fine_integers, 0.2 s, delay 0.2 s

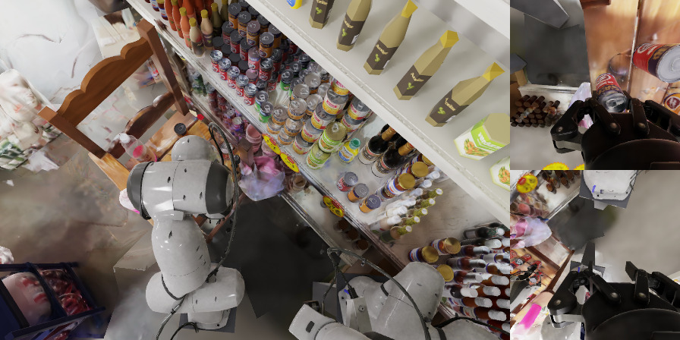R -68 -22 456, -2 9 -100, -98 -21 0, 72. L 364 342 67, 11 -8 -99, 62 79 0, 56. Camera 72 133 1335, 30 2 -95, 8 -100 0
-6844,-2191,45619,-23988,19412,1070,7179,36409,34200,6717,9829,28474,-656,5631

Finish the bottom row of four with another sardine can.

-6854,-2201,45623,-23996,19405,1101,7148,36235,34175,11624,9764,28523,-687,1600
